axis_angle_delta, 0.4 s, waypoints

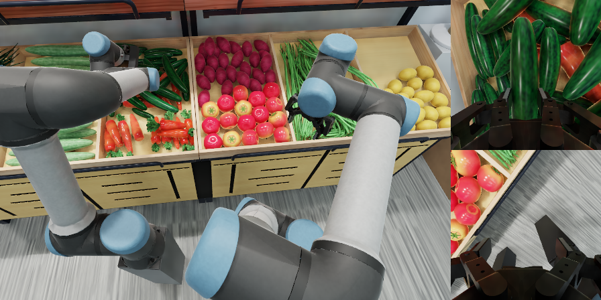R 323 -251 894, -4 0 -100, -66 -75 2, 85. L 687 405 781, 59 -3 -81, -81 7 -59, 33. Camera -171 -18 1539, 53 1 -85, 5 -100 2

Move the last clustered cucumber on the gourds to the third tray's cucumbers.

left position: 0.1 0.1 -0.7; rotation: -0.14 0.99 0.00 0.7; gripper: 4.9
